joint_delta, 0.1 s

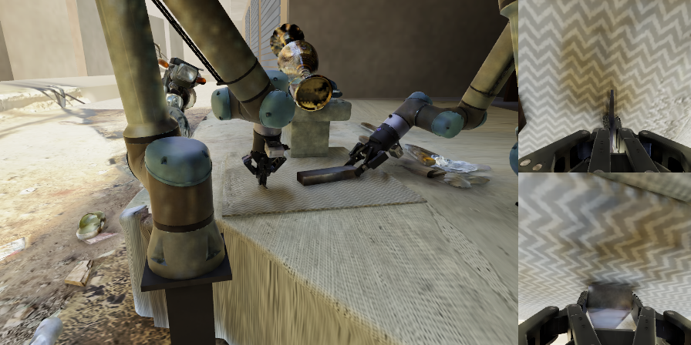R joints 104 -71 138 -168 -43 -75, 321 -49 47, -7 74 -67, -100 -9 0, 57. L joints 20 -97 148 -146 -73 -73, 311 251 41, 31 3 -95, -9 100 0, 8. Camera -588 450 369, 93 -20 -31, -21 -98 0

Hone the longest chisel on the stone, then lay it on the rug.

R500500500500500500460 L500505501495500500492
